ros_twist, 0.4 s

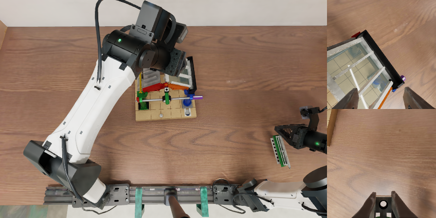R 223 -387 108, 50 51 -70, 20 -85 -48, 14. L 385 -13 281, 34 -54 -77, -53 -79 31, 45. Camera 62 32 784, 33 -1 -94, 0 -100 0

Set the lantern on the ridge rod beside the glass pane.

right_twist: {linear: {x: 0.024, y: 0.093, z: 0.042}, angular: {x: -0.27, y: -0.26, z: 0.20}}
right_gripper: {position: 0.000}
left_twist: {linear: {x: -0.032, y: 0.020, z: 0.021}, angular: {x: -0.23, y: 0.25, z: 0.26}}
left_gripper: {position: 0.045}
